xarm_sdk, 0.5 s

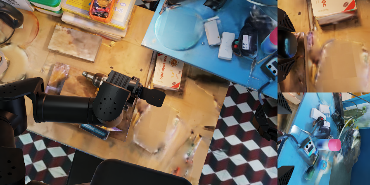R 382 -336 296, 80 22 -56, 29 -96 3, 108. L 335 87 65, 13 1 -99, -98 13 -12, 63. Camera 157 12 1169, 17 4 -98, 25 -97 0
right.set_servo_cartesian([382.1, -336.0, 295.6, 177.0, -55.6, 19.1])
right.set_gripper_position(850)
left.set_servo_cartesian([335.0, 87.5, 64.8, -172.9, 1.4, -97.2])
left.set_gripper_position(498)

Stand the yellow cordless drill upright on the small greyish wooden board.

left.set_servo_cartesian([342.9, 82.6, 97.8, -163.0, 0.6, -99.3])
left.set_gripper_position(172)
